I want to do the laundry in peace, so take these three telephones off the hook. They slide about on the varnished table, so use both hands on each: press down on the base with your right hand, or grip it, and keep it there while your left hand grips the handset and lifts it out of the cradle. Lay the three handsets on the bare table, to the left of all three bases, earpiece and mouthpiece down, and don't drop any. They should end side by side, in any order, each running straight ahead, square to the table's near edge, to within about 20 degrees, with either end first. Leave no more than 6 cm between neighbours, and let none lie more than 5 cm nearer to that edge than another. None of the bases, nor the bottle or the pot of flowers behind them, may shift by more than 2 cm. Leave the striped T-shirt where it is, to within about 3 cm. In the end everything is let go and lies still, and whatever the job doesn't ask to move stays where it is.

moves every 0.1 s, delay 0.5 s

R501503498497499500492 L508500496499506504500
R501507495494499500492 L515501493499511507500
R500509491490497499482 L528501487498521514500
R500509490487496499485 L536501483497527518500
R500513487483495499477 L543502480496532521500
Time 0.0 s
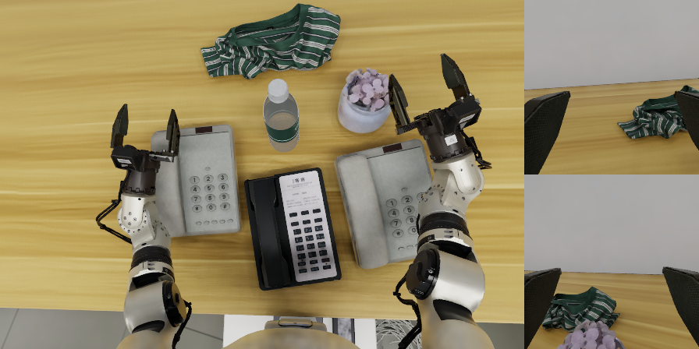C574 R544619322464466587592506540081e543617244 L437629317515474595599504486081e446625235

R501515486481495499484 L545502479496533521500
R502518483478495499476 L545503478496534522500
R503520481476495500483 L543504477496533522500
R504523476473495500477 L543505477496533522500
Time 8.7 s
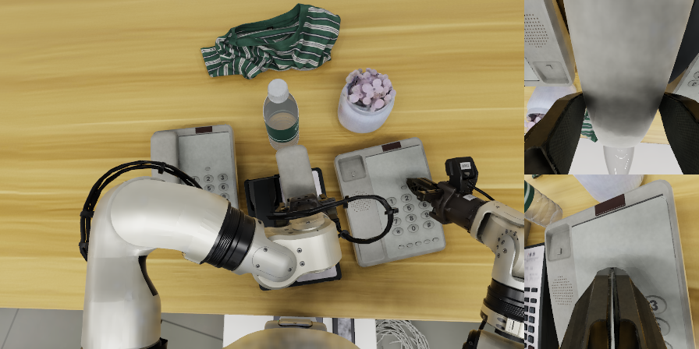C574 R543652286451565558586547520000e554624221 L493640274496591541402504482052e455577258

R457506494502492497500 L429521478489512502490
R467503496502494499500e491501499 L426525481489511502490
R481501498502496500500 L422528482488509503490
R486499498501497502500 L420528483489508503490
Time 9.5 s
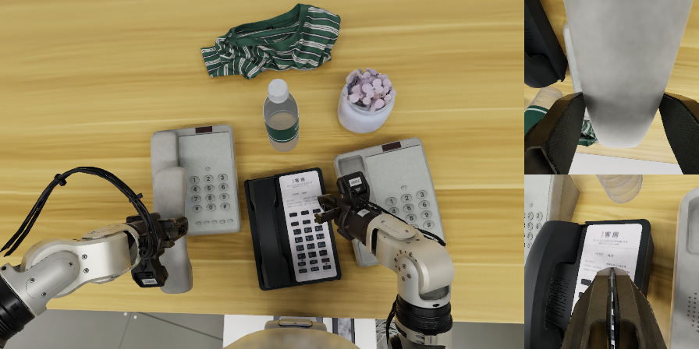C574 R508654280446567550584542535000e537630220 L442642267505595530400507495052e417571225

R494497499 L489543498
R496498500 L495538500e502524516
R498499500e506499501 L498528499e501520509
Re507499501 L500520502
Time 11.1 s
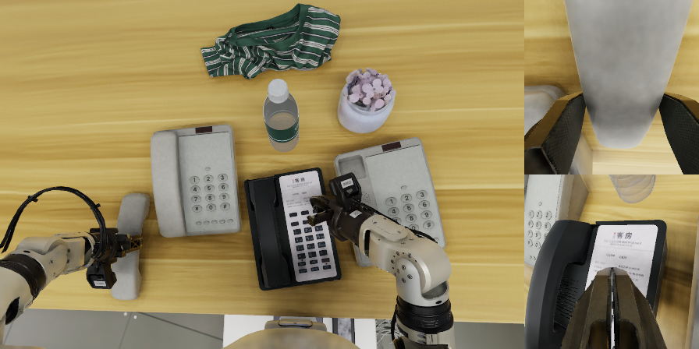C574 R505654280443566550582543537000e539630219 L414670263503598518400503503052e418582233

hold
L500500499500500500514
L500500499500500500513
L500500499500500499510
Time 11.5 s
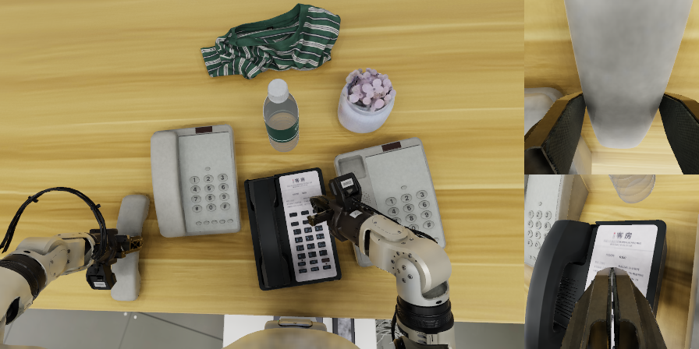C574 R505654280443566550582543537000e539630219 L414670262503598518400503503052e418582233

hold
hold
hold
L499490501
L499480502
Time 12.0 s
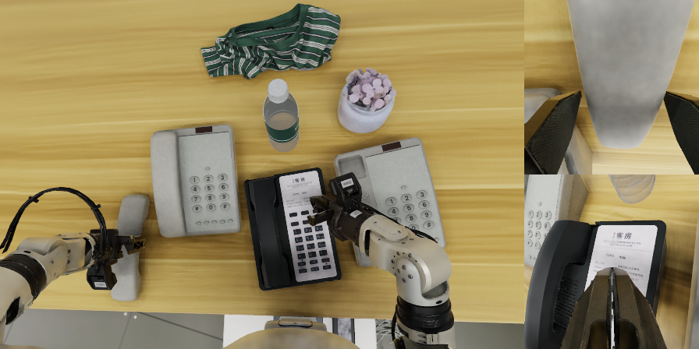C574 R505654280443566550582543537000e539630220 L414670262503598517400503503063e418582233

L505465504500498497500
L510456505500497495500
L523461514502489486505
L535471522504483478505
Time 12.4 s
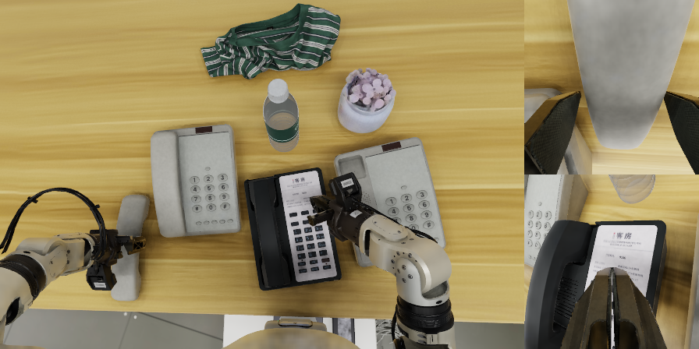C574 R505654280443566550582543537000e539630220 L414670262504598518400503502063e418582233

L542480531506477472507
L545480539509475471505
L545482540509474470506
L543482539509473470500
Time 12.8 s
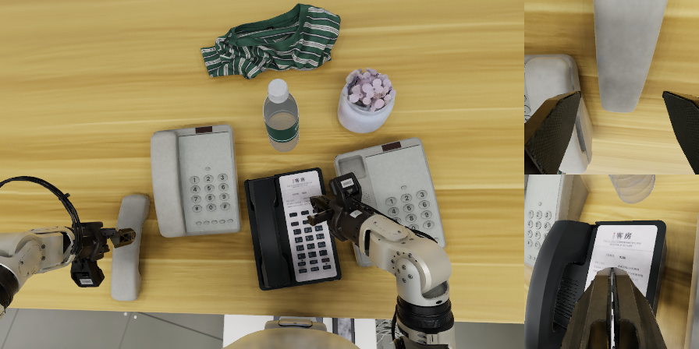C574 R505654280443566550582543537000e539630220 L415655265507598521400508496065e417576228

L541482538508473470500
L540482535507473470500
L538483531506473470500
L536484528505472470500
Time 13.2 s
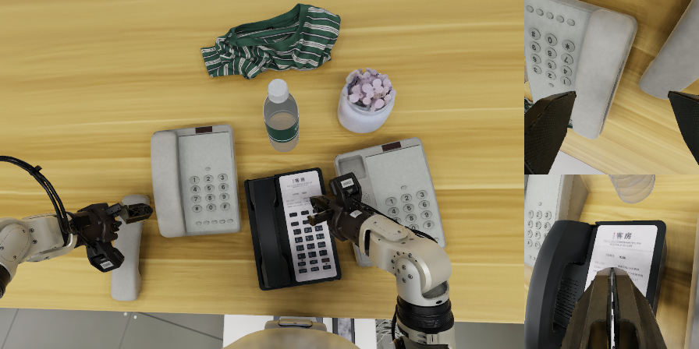C574 R505654280443566550582543537000e539630220 L428651273528591530411536472072e417575228

L533485524503472470505
L531486522502472469505
L528487518500473469500
L526488514499473469500e500513503
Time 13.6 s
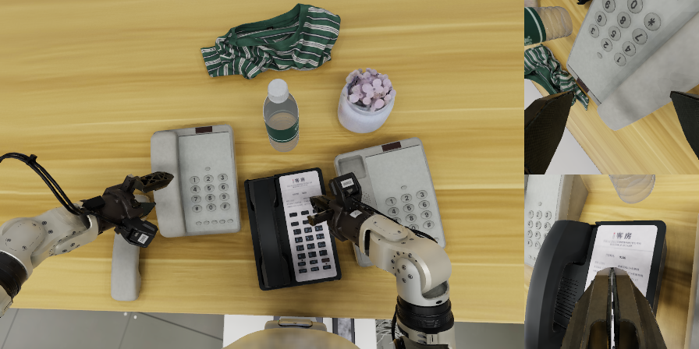C574 R505654280443566550582543537000e539630220 L441646284543576548442564451075e417577230

L524488511498473470500e500514503
L525487510498473470500
L526486509498473470500
L524491503496473470500
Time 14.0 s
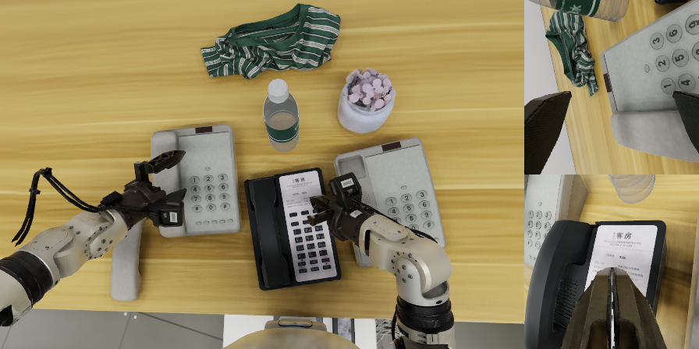C574 R505654280443566550582543537000e539630220 L452643291547560565486578439079e418580232

L525494497493473471500
L525495493492473471500
L526498486489473473500
L526500482488473474500
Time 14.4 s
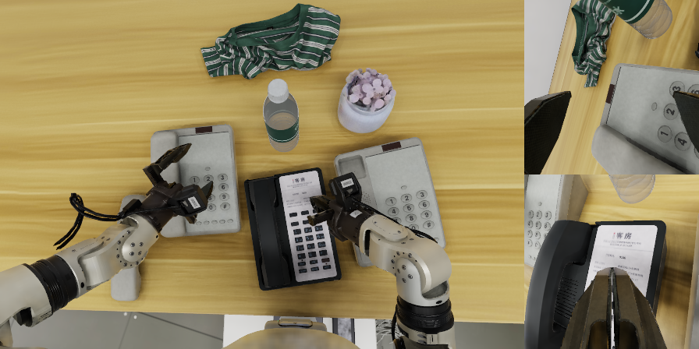C574 R505654280443566550582543537000e539630220 L459642294540548578534572439079e418585234

L527501476485473475500
L526503472484473476500
L524503471484476479500
L521503472485479481500
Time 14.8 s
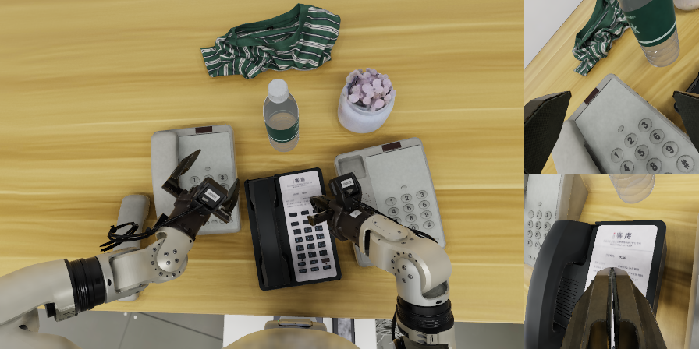C574 R505654280443566550582543537000e539630220 L468642291525545586577544454079e421593238

L516500479489485486500e514525497
L510497489495492491500e507515496
L505494498500497496500
L505493501
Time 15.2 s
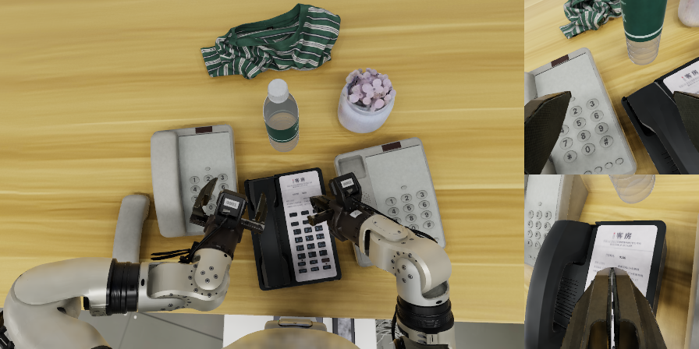C574 R505654280443566550582543537000e539630220 L475645283512556582595517474079e426601241

L506493501501501497500
L506493501501501497500
L505494501501501497500
L504495501
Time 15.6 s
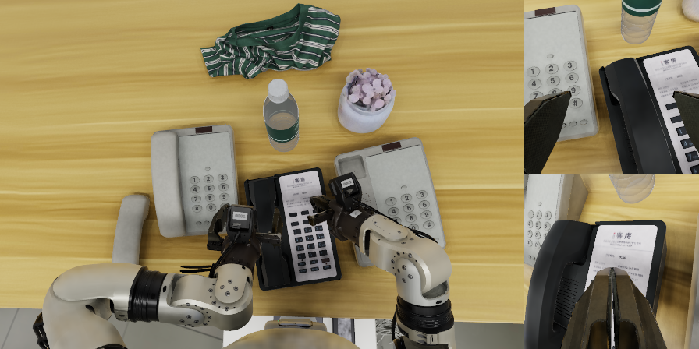C574 R505654280443566550582543537000e539630220 L479647275505565576599503490079e431609241

L503497501
L502498500
hold
hold
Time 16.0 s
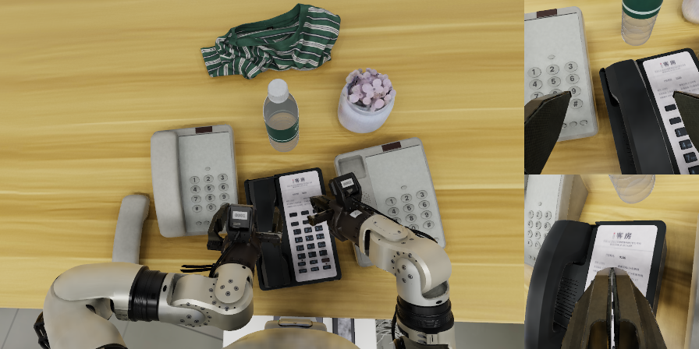C574 R505654280443566550582543537000e539630220 L479647275506565576600502490079e431609241

hold
hold
R497508502 L503504497495500498500
R495516504 L506508493489501495500
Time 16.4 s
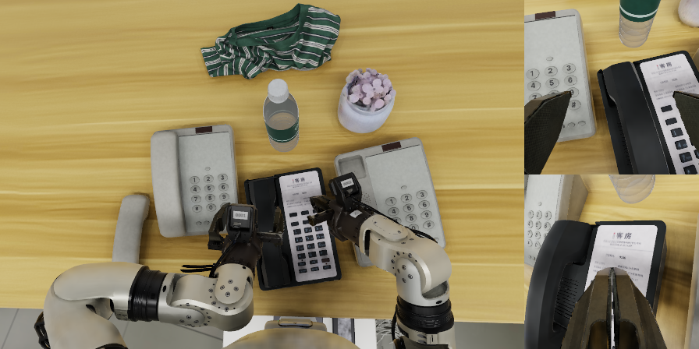C574 R505654280443566550582543537000e539630220 L480646276507565576599501490079e431609241

R497524502 L509516490484501493495
R500527499 L509521488482501492495
R502524496 L507528492485500494500
R504520495 L506532495489500496500
R504513496 L503530499494499499500
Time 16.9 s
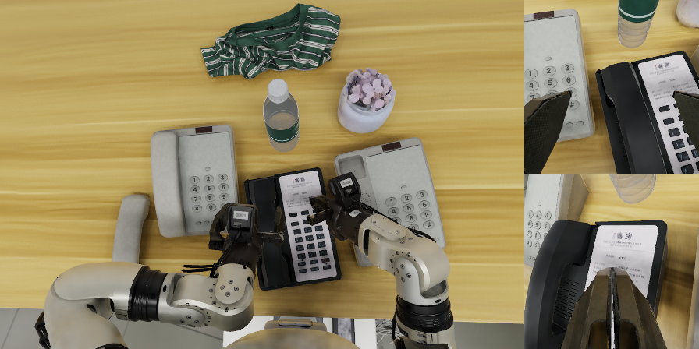C574 R504655281443565550582543537000e539630219 L481647275509568573599498489079e431609241

R504512496498500497500 L502526499
R505511495497501496500 L500515500499500501460
R506511494496501496500 L498508500500500501460
R506511494496501496500 L498503499500500501460
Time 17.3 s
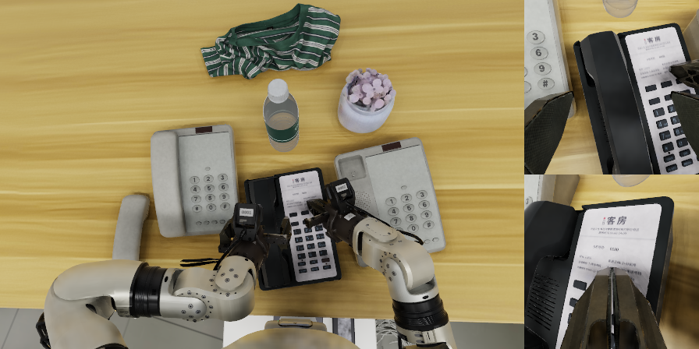C574 R504662280442563551581544538000e541630217 L485655272516578561599488489075e432610241

R506511493496501497500 L498502499499500500460
R506511493496501497500 L499502499499500500461
R506511494496501497500 L499502498499500500461
R506511494496501497500 L499502499499500501461
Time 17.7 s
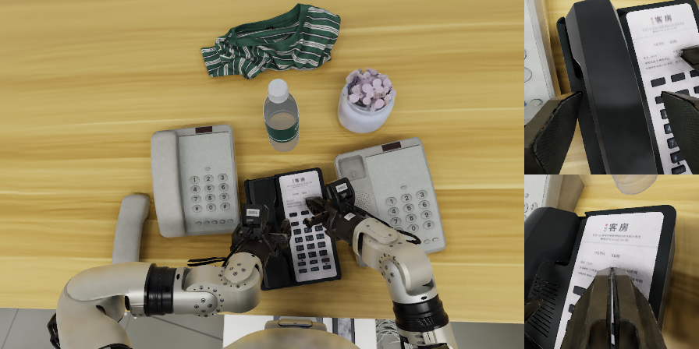C574 R503662281441562552581544540000e541630216 L486660272516579559599487490051e433612240

R506511493496501496500 L499494499
R506510494496501497500 L499485499
R506510494496501497500 L500472499
R506510494496501497500 L501463500
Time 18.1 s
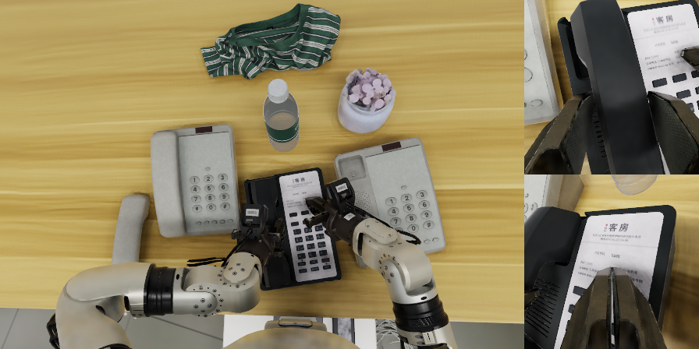C574 R503662281441562552581544540000e541630216 L486660272516579559599487490040e433612240

R506510494496501497500 L501467501
R506510494496501497500 L502474500
R505510494496501497500 L501485500
R505510494496501497500 L500491501
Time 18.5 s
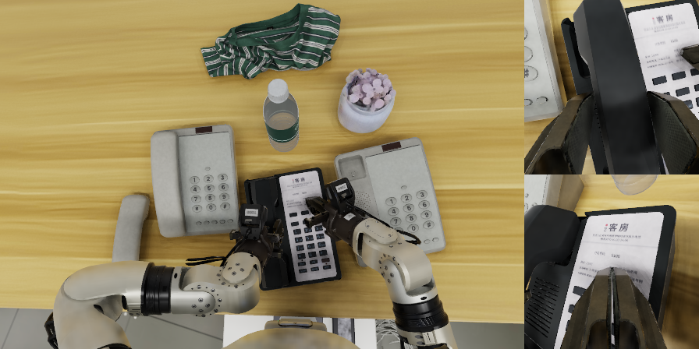C574 R503662281441562552581544540000e541630216 L485658271515580558599489490039e433611241

R506510494496501497500 L500496502
R506510494496501497500 L500496503
R506510494496501497500 L500496503
R505511493496501497500 L500496503
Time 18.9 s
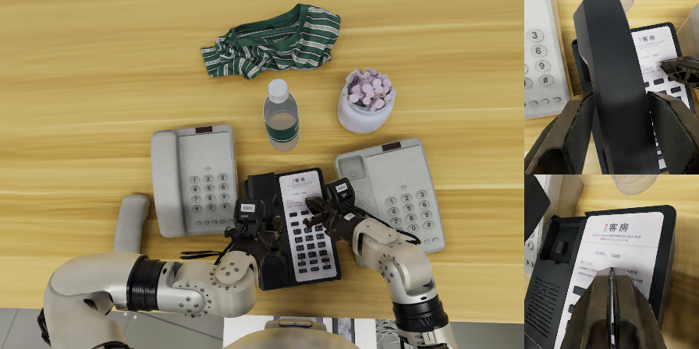C574 R503662281441562552581544540000e541630216 L485649271516580558599488490039e432607244

R505511493496500497500 L500497502
R506510494496501497500 L500498501
R506510494496501497500
R506510494496501497500
R506510494496501497500
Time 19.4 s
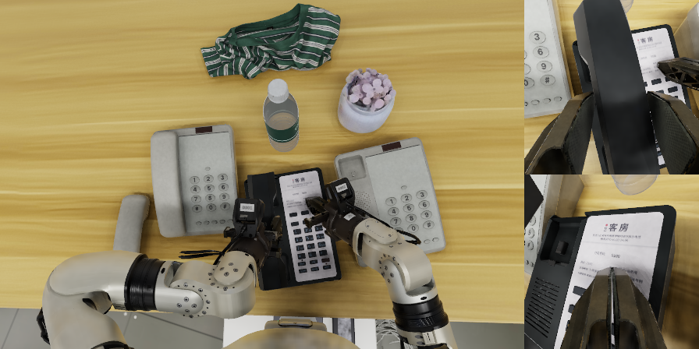C574 R503662281441562552581544540000e541630216 L485647271516580558599488490039e432606244

R505510494496501497500
R505510494496501497500
R505500494496500497500 L491500497
R505490494496500497500 L482500494498500499490
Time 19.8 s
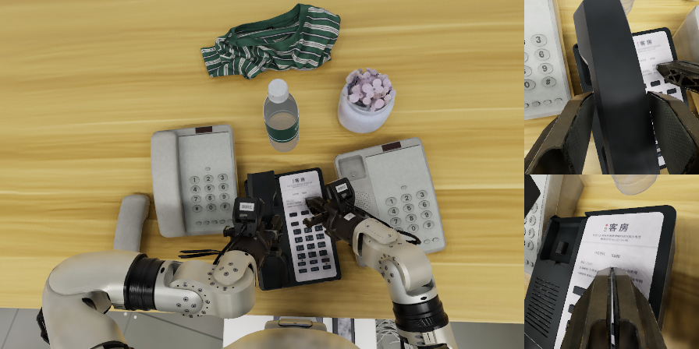C574 R503662281441561552581544540000e541630216 L485647271516580558599488490039e431606244

R494478496501494495500 L465499487496501498490
R480467503509488494500 L456498480494503497490
R463468510517478492500 L448498475492504497490
R454478509520473489500 L451498473492506494490
R449487511521470487500 L449500475492505495490
R448491512522470487500 L448503478492504496490
R449496514522469487500 L441507483492503497490
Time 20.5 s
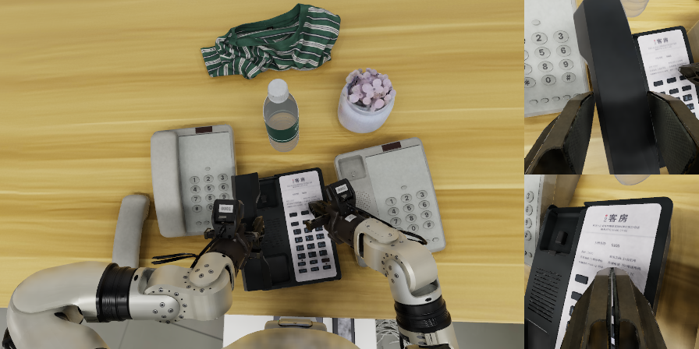C574 R503657281444567549582537544000e541629220 L471646269514581557599489492039e423596235

R450498515522470488500 L431510486492501500490
R454500516521472488500 L424512493493499503490
R456500515520473489500 L420514497494498505490
R467501513515479491500 L417516502495497507490
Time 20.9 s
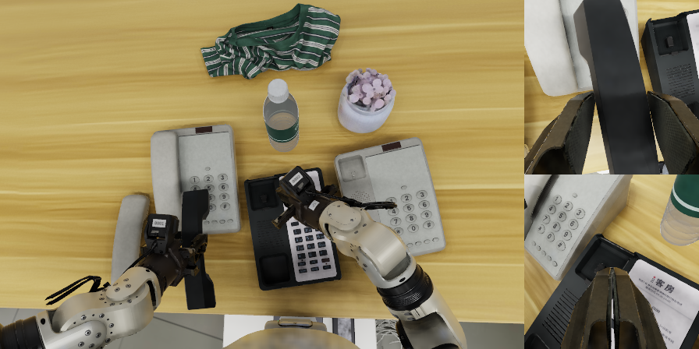C574 R487651285438564544567514573000e540626231 L454645263518584551598485489039e415576218

R477500512511485494500 L416517504496496508490
R488498507506492498500 L421515505497495509490
R494496505504496500500 L425513504497495509490
R495493502502498501500 L444519500497496508490
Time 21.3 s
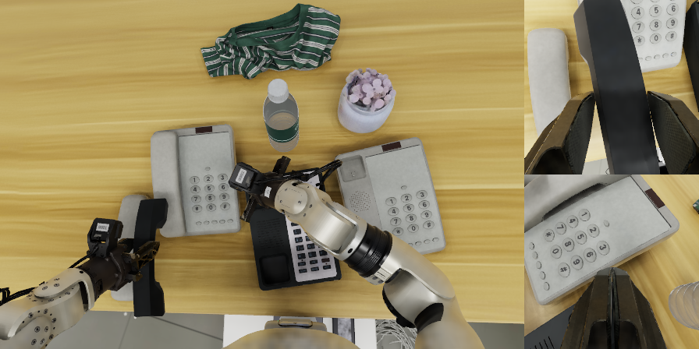C574 R470650290433565537536485592000e534619244 L432646261520587545598483488039e417568212

R496492503 L459526497498496507490
R496492503 L475528495499496505490
R496492503 L483527495499497504490
R497493503 L486520494499497504490
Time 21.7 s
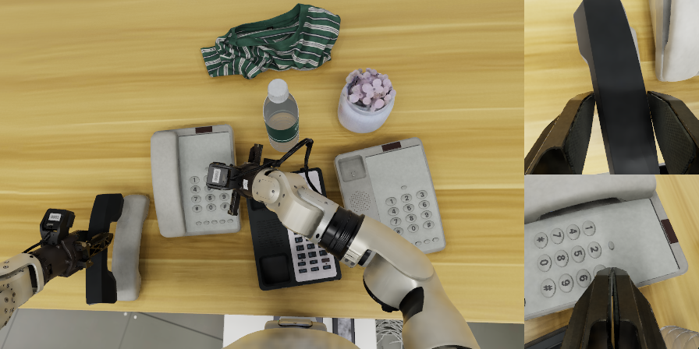C574 R463652293433567533518472594000e528614248 L406653266515589543599489489039e415577217

R498495502 L488515494499498504490
R499497501 L487507493499497504490
R499498500 L489504493499497503490
L490502491498497502490
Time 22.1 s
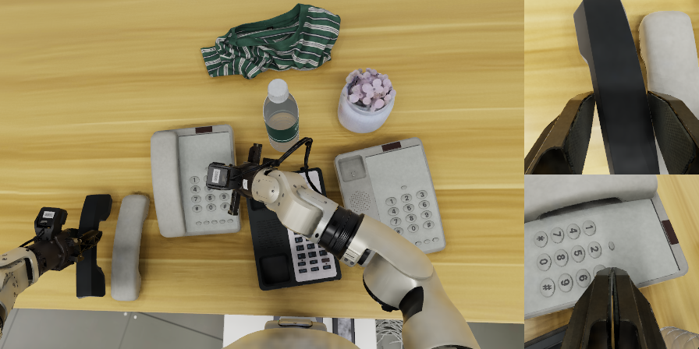C574 R463651293433567532518472594000e528614249 L400662267512590542599492490039e415585222

L490502492498498502490
L490502491498498502490
L489502491498498503490
L492501493498498502490
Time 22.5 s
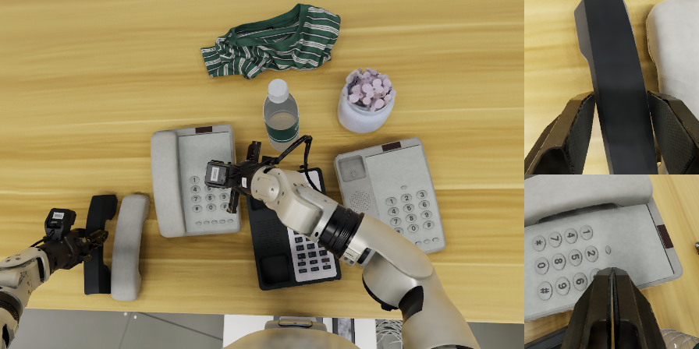C574 R462650294432566533518471594000e528613249 L400667267511590543599493489039e415589223

L494500495
L495500497
L497500498
L498499499
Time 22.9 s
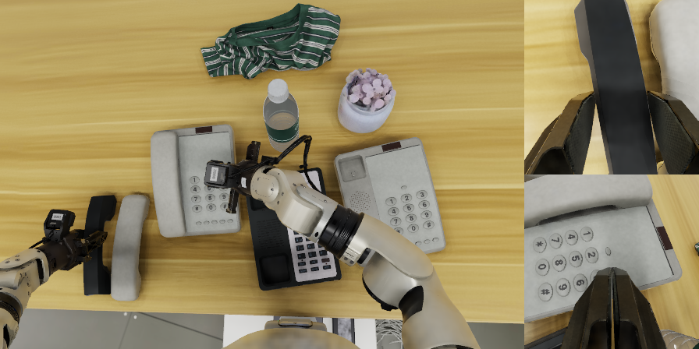C574 R462650294432566533518471594000e528613249 L399667267510590543599493490038e415590223

hold
hold
hold
hold
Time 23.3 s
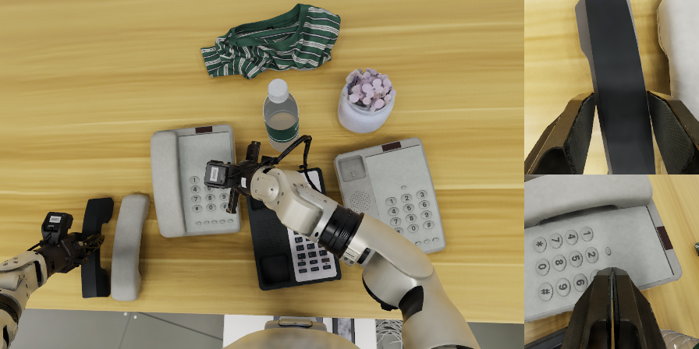C574 R462650294432566533518471594000e528613249 L397667265509590542599494492038e415590223

L500500501500500500514
L500500501500500500513
L500500501500500500511
hold
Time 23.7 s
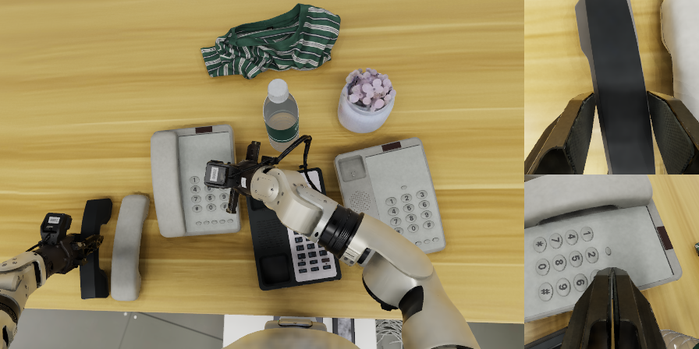C574 R462650294432566533518471594000e528613249 L397667265508591541600495492038e415590223

hold
hold
hold
L500491500
L499483500
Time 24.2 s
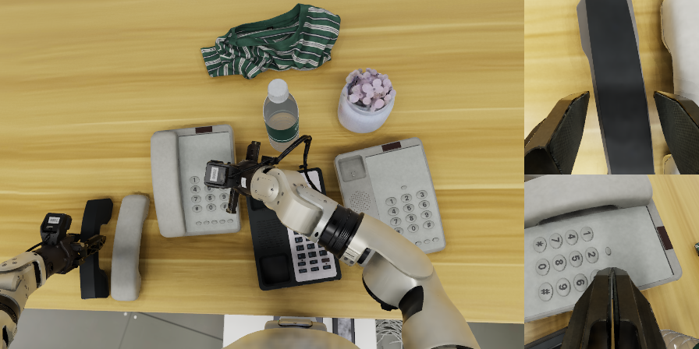C574 R462650294432566533518471594000e528613249 L397667265508591541600495492049e415589223

L505470502501500500500
L509463505502499500500
L527468514504497501515
L541478521506495501515
L557487528509492501520
L562490533511491503514
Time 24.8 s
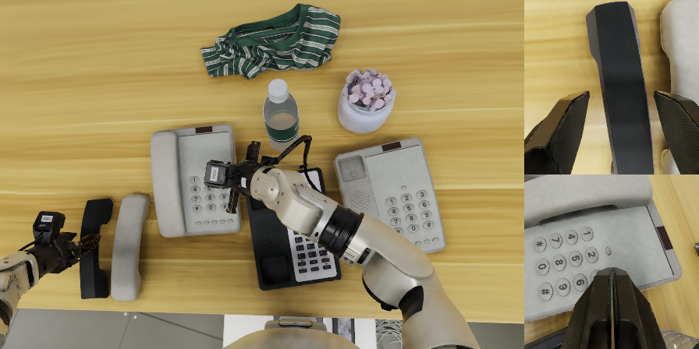C574 R462650294432566533518471594000e528613249 L396663265507590542600496493050e415586222

L565491535512490503511
L564490537513490504505
L557491532512491503500
L548490527510492502500
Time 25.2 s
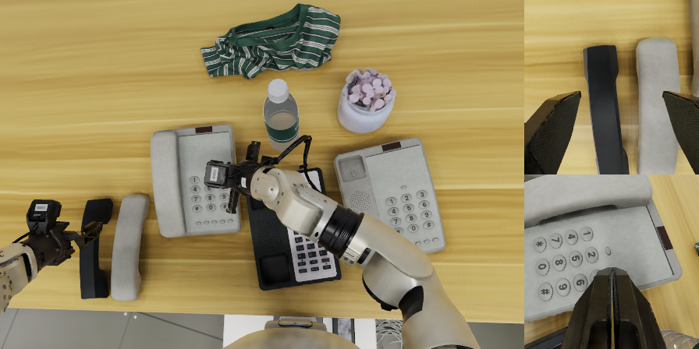C574 R462650294432566533518471594000e528613249 L403652271501588548600500498066e415577219

L533491520508494502500
L525492515506496501500e504521512
L514494509504498501500e502514504
L509493507504500500500
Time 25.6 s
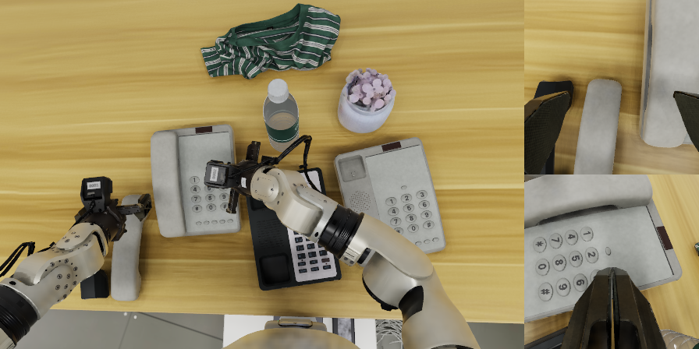C574 R462650294432566533518471594000e528613249 L424650282490580558599505510079e415580222

L505492506504502500500
L507495503502502499500
L507496503502502498500
L506496503
